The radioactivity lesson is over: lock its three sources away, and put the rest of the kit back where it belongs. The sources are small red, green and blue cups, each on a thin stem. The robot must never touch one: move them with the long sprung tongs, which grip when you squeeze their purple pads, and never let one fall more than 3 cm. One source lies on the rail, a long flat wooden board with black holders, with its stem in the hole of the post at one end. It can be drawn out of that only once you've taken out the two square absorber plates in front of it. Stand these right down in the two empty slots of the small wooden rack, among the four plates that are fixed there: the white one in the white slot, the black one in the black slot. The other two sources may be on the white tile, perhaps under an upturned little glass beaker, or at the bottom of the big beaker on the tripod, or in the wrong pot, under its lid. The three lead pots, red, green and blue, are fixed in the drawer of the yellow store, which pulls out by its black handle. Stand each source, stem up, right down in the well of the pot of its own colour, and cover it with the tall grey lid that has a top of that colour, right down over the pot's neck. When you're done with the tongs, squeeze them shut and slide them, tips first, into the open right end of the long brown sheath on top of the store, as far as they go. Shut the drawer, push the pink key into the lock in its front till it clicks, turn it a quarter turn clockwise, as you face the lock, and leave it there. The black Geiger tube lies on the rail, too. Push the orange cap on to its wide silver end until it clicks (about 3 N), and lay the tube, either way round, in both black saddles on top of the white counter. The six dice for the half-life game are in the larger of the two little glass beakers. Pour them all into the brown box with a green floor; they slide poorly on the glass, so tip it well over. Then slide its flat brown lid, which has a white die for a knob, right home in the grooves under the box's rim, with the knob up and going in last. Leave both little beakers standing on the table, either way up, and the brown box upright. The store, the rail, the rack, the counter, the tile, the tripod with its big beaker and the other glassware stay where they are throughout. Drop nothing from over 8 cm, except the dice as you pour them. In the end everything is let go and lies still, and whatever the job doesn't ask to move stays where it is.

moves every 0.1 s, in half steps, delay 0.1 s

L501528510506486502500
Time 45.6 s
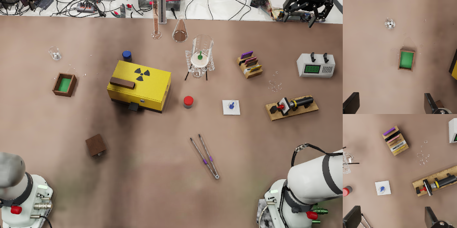C564 R611685434490599492598508484088e619624320 L363683446498600495600502497088e356626331

L503556521513474501500
L502558518513474501500
L503570514513470501500
L502570511517466504500
L501552506514472504500
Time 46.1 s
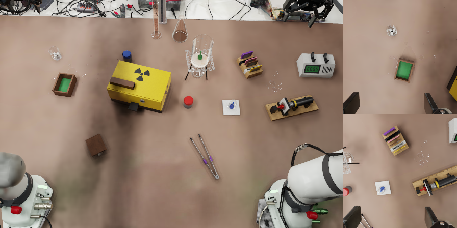C564 R611685434490599492598508484088e619624320 L363693452498600501599502512088e356626331

L500556504516470505494
L500560507516466508494
L498546503516472508495
L501556506515470510500
L502562508517466511500
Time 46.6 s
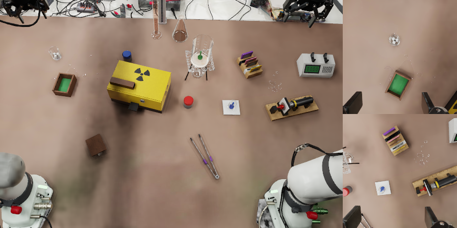C564 R611685434490599492598508484088e619624320 L364706456496599510595501533083e356626330

L501548506513472509500
L503558509515470510500
L501564517517466511500
L501552517513472509500
L504564519513470509495
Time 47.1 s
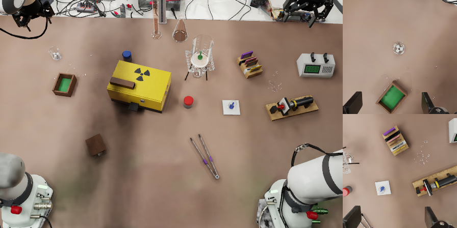C564 R611685434490599492598508484088e619624320 L364717459488598517585502552083e357626331

L504572527514468511495
L502556523512472510495
L507566526511470512500
L504570531513468513500
L501554527511474512500
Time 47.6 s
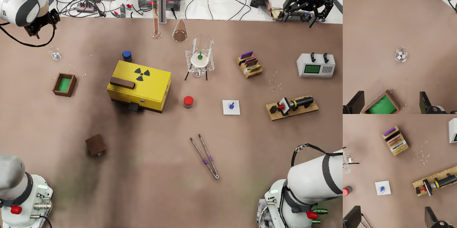C564 R611685434490599492598508484088e619624320 L364730462478595521573502568078e358629337

L504564531511470512500
L500568536512466515500
L499550535511472512500
L501554539510472514500
L500552540510472514500
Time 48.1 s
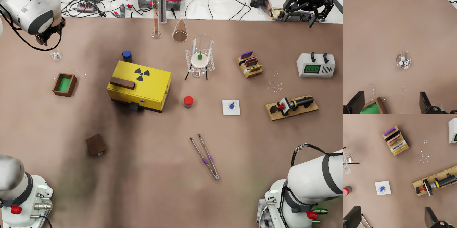C564 R611685434490599492598508484088e619624320 L366743465468592521557502582078e361633345

L496550540511472517500
L495534533507480514500
L496528528506484513500
L494520527504484512500
L492514523504484512500
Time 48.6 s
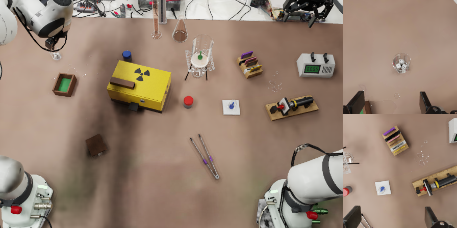C564 R611685434490599492598508484088e619624320 L366753469460590520545500589078e364639353

L492512523504486512500
L493510522505488510500
L494510520505490510500
L492510519502490511500
L492508519502490511500
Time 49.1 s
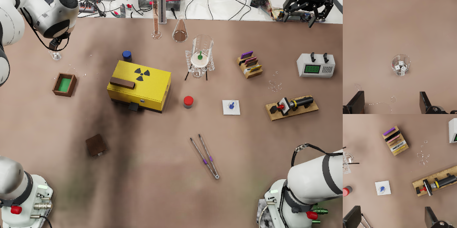C564 R611685434490599492598508484088e619624320 L366757471456588518538499593078e366642357

L494506517502492511500
L494500517503496509500
L493496515502498508500
L492490512502500508500
L491488511502500508500
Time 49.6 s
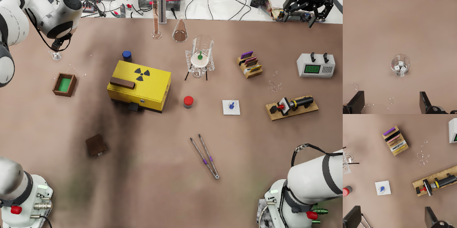C564 R611685434490599492598508484088e619624320 L366759472454587517534499594078e367644359

L492488509500500507500
L493490510500500507500
L495492508
L498496506
hold
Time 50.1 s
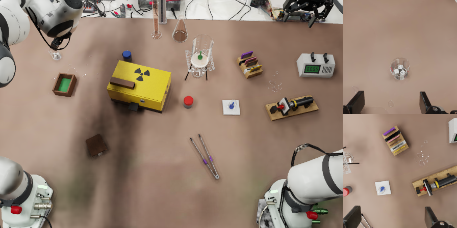C564 R611685434490599492598508484088e619624320 L366758472452586518535500594078e368644359

hold
hold
hold
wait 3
L487524506507500514500
L474548511512500529500
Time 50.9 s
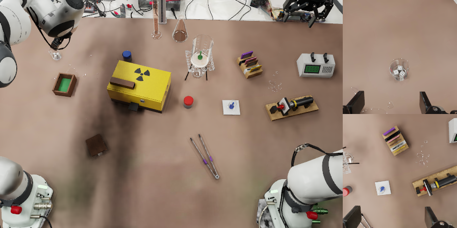C564 R611685434490599492598508484088e619624320 L365758473451585518534500594078e369646360

L466574516516498541500
L467592514516498546500
L466596519514500548500
L466592526516500549500
L475564524512500534500
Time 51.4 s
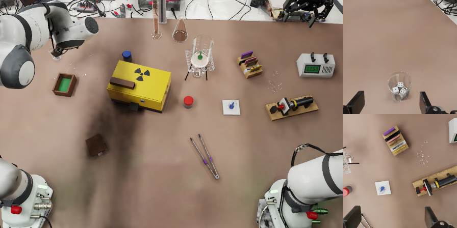C564 R611685434490599492598508484088e619624320 L358770475430567525534500594078e376654366

L474554526509500523500
L470544524506500513500
L465536520503500509500
L467534514502500508500
L477528509
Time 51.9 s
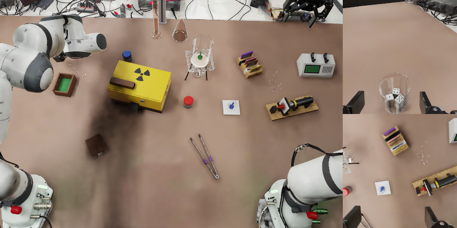C564 R611685434490599492598508484088e619624320 L353780479421554529534499594078e383666372

L483528508
L485526505
L485524505
L485526505
L485526505
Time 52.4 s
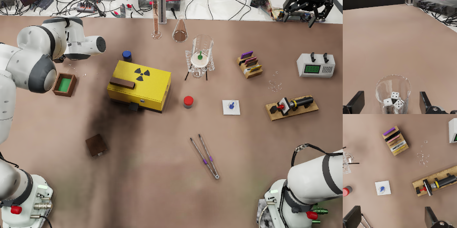C564 R611685434490599492598508484088e619624320 L350783480419552529534500594078e383669374

L484528506
L485528505
L490524505
L493520503
L496516502
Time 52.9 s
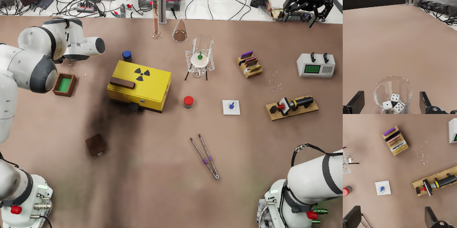C564 R611685434490599492598508484088e619624320 L348786480419551529533500594078e383671375

L496516502
L497516501
L496514500
L496510500
L498504499
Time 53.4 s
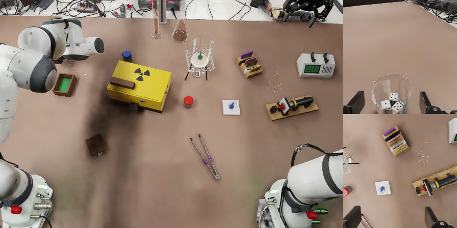C564 R611685434490599492598508484088e619624320 L348787481420552529534500594078e382672375

hold
L504498498
L504498498
L504498498
L504498498
L504498498
L504498498
L502498497
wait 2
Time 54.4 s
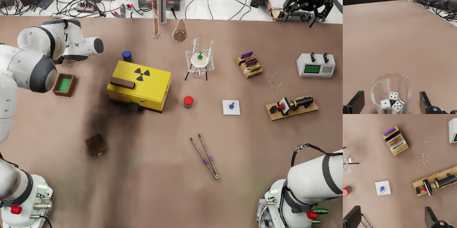C564 R611685434490599492598508484088e619624320 L348788481420553529534500594078e382672375

hold
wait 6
L499498497500500500460
L499498497500500500460
L499498497500500500460
L499498497500500500460
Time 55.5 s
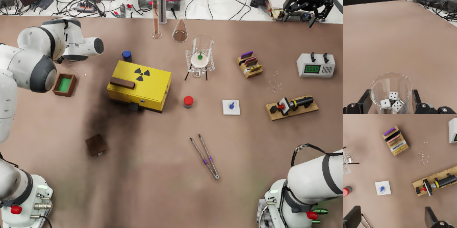C564 R611685434490599492598508484088e619624320 L348788481420553529534500594052e382672375

L499498497500500500460
L501498498500500500460
L500498500500500500460
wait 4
L503458495498500496490
L508414488497500493490
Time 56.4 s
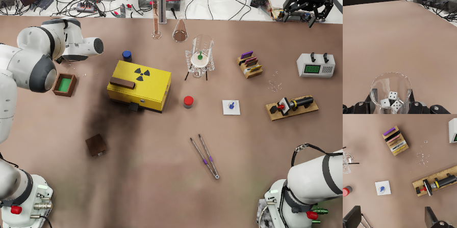C564 R611685434490599492598508484088e619624320 L348787481420553529534500594045e382670374

L522404466493500478490
L533408442487498465490
L541436419481498452490
L542462410478498445490
L541482407478498443490
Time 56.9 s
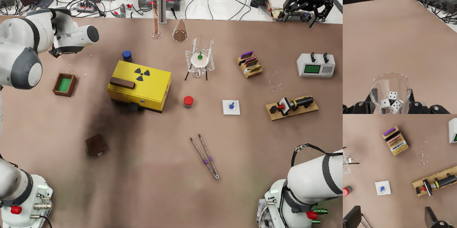C564 R611685434490599492598508484088e619624320 L353772476428564527535500594045e377656367

L542492410478498443490
L547500413479498444490
L549504417480496442490
L552504419482496443490
L550504423482496443490
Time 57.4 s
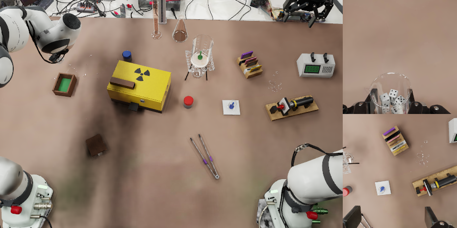C564 R611685434490599492598508484088e619624320 L361771460453587517535501594045e366642357

L549500424484498444490
L550498427484498444490
L548496429485496445490
L549494432485496445490
L545494438488496449490
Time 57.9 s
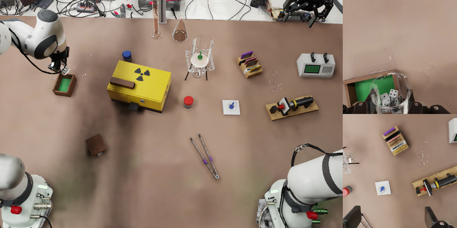C564 R611685434490599492598508484088e619624320 L370772444484599504536502593045e359636350

L540492450489496455490
L532492461492496461490
L522492481497494472490
L519492489498494477490
L520490491497494479490
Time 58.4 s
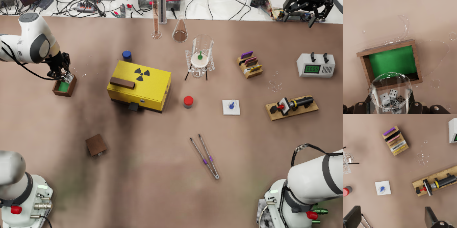C564 R611685434490599492598508484088e619624320 L376772433506600495537502593045e355633345

L519490493497494479490
L516488494497494479490
L513488494499494480490
L512486496499494480490
L513486494498494482490
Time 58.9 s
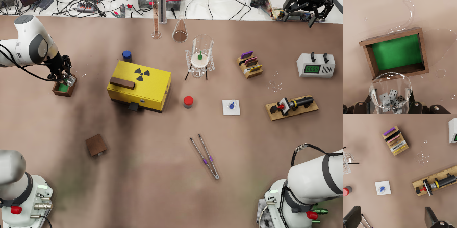C564 R611685434490599492598508484088e619624320 L379773430515599492537502593045e355632344

L513486499498492484490
L508486505499492487490
L508486510500492488490
L506486513502494489490
L505486515502494489490
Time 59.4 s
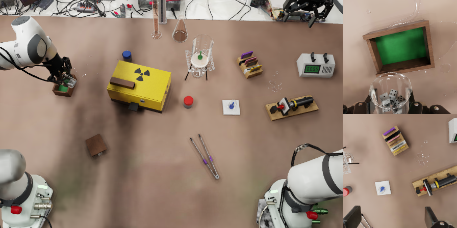C564 R611685434490599492598508484088e619624320 L380773427519598490537502593045e354632343

L503488514503494492490
L501488513502494494490
L502492511500496496490
L503496509
L503498507
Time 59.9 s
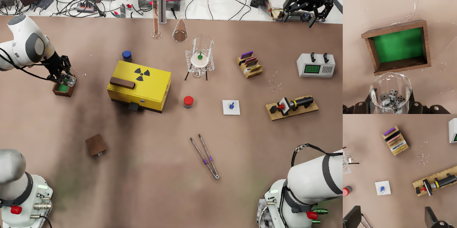C564 R611685434490599492598508484088e619624320 L381771428522597492534500594045e354631343

L501500506
L502502504
L501504503
L501504503
L501504503
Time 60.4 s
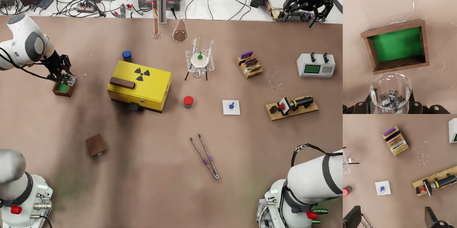C564 R611685434490599492598508484088e619624320 L381770429523597492534500594045e354631343

L501504503
L501504503
L501506503
L501506503
L501506503
L499504502
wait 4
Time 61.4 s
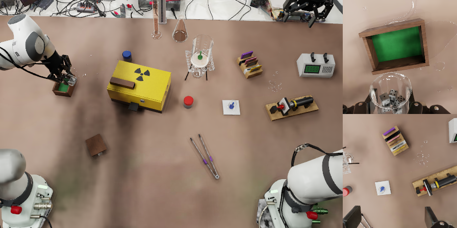C564 R611685434490599492598508484088e619624320 L381771429523597491534500594045e353632344

L499504502497500486490
L498508503490500472490
L495512504486500460490
L493516507483500453490
L495516511482500450490
L500516512482500450490
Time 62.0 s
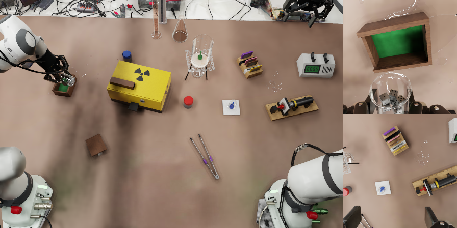C564 R611685434490599492598508484088e619624320 L380772429542590485534500594045e349635348

L501510513482500450490
L501504513482500450490
L501500513481500452490
L501498513482498455490
L502498511482498458490
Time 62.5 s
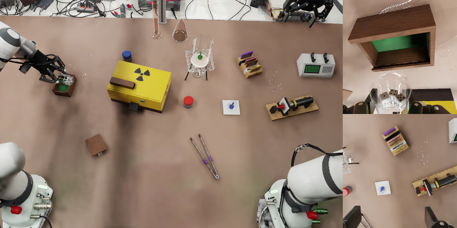C564 R611685434490599492598508484088e619624320 L378772429567570476535499594045e338643357

L501498510484500459490
L502498508483500460490
L500498507485500461490
L499500509485500461490
L499500509485500461490
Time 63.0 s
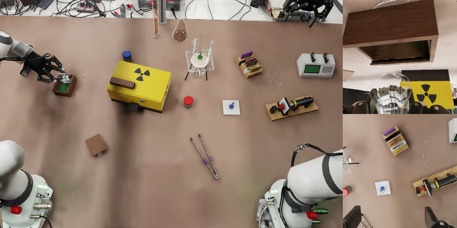C564 R611685434490599492598508484088e619624320 L376771430582549470535499594045e328655364

L497500508483500460490
L497502508483500460490
L497504508482500462490
L497504508482500462490
L500506507487500472490
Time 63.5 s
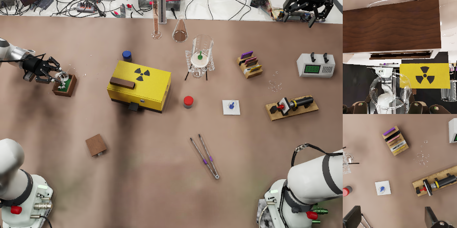C564 R611685434490599492598508484088e619624320 L375770431591525467534498594045e320668369

L504506505489500483490
L507504504493500493490
L509498501494502498490
L509494497494502501490
L509496494494502501490
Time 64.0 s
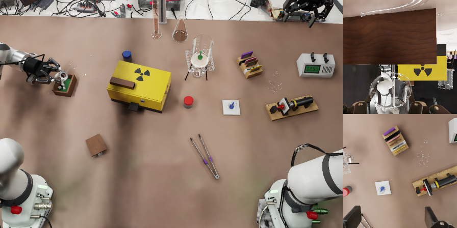C564 R611685434490599492598508484088e619624320 L374771433593514467533497594045e316677372

L507500493493502503490
L504502493493500503490
L503504492493500503490
L503504492
L502504494
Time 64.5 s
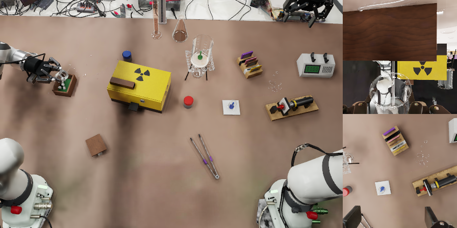C564 R611685434490599492598508484088e619624320 L375770433593514467534499594045e317677372

L502504494
L500502496
hold
hold
hold
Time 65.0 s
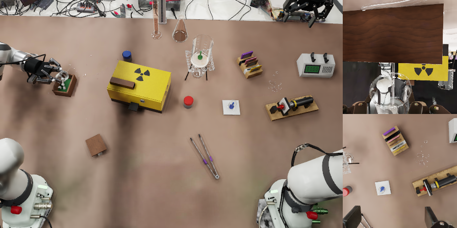C564 R611685434490599492598508484088e619624320 L375770432593513467534501594045e317676371

hold
L501486498508500517490
L504470498513500532490
L503464502518502545490
L499460502520504554490
L488474507521504559490
L479492510520504561490
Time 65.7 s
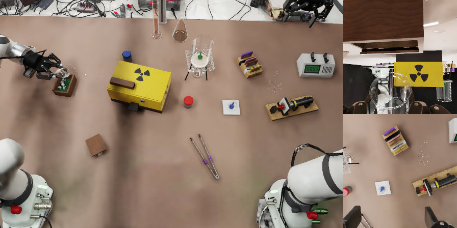C564 R611685434490599492598508484088e619624320 L376767435590532469533499594045e322665368

L470508516519502560490
L467516521518502557490
L466520526518502557490
L467518529519502555490
L466516530519502555490
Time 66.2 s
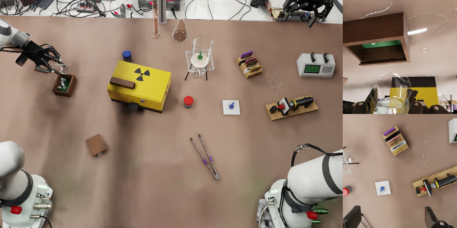C564 R611685434490599492598508484088e619624320 L373768441572565475533499594045e333651363

L465512532519502555490
L465510532518502557490
L464508534518502557490
L465506535519502555490
L465506535519502555490
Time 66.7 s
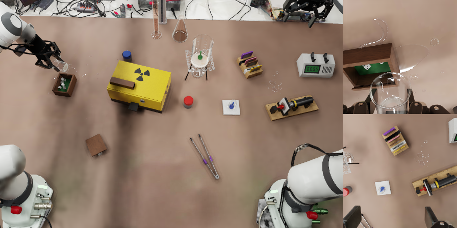C564 R611685434490599492598508484088e619624320 L368771448546587484533500594045e342645360

L464506537520502554490
L464504537518500552490
L463504538518500552490
L465504539520500554490
L466502542520502554490
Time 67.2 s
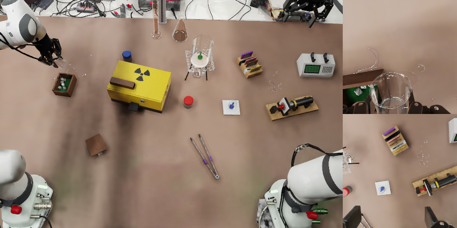C564 R611685434490599492598508484088e619624320 L363773455514599495533500594045e351642359

L468502541520502554490
L470502543520502554490
L468504546520502554490
L468508549518502552490
L470512554518502552490
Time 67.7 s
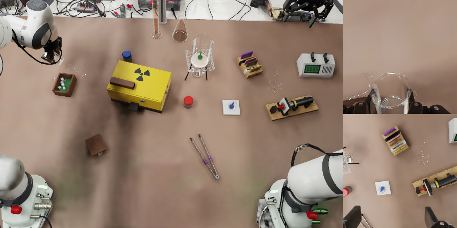C564 R611685434490599492598508484088e619624320 L358773461480598507533500594045e361643359

L469514559520502554490
L470514569520502554490
L470514571522502555490
L469512573521502556490
L468508572520502558490
